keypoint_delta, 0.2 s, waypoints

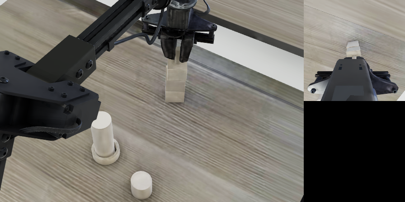R 38 481 459, 0 100 3, 98 0 -19, 7. Camera 592, 0 80 61, 100 0 0

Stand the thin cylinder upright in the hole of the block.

R499511504507500493493500495
